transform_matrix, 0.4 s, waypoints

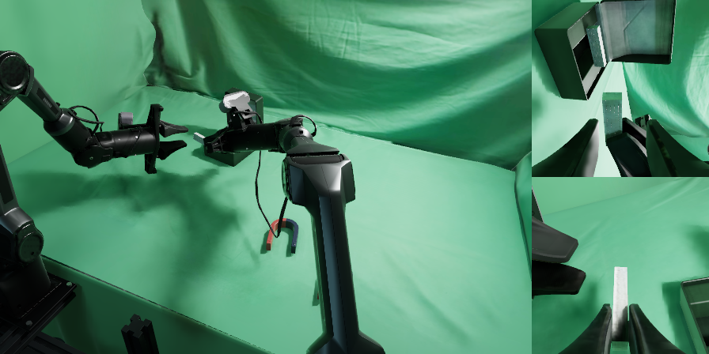R 437 164 103, 9 92 -38, 96 -18 -22, 10. L 403 227 116, 87 -42 -24, 22 -12 97, 30. Camera -304 -330 655, 72 35 -60, 44 -90 1
right matrix: 0.270 0.959 0.086 0.437 0.342 -0.179 0.922 0.164 0.900 -0.219 -0.376 0.103; gripper: 0.010
left matrix: 0.436 0.215 0.874 0.403 0.900 -0.117 -0.420 0.227 0.012 0.970 -0.245 0.116; gripper: 0.030

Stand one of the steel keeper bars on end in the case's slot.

right matrix: 0.264 0.962 0.070 0.432 0.329 -0.158 0.931 0.164 0.907 -0.223 -0.358 0.112; gripper: 0.000
left matrix: 0.440 0.217 0.871 0.406 0.898 -0.113 -0.425 0.226 0.006 0.969 -0.245 0.115
